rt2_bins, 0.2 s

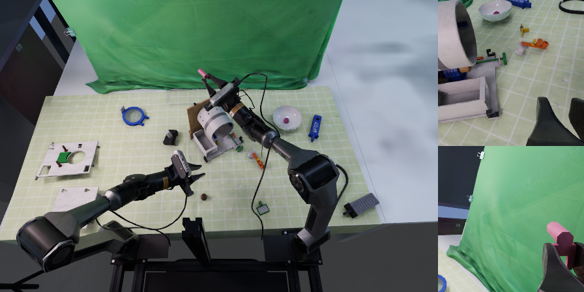R 458 29 322, 72 66 20, 60 -74 31, 19. L 210 57 142, 43 -76 -49, -90 -42 -13, 23. Camera -136 -10 934, 49 0 -87, 1 -100 0

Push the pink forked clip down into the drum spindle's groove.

0 128 128 128 128 128 128 242 126 131 130 129 128 129 197
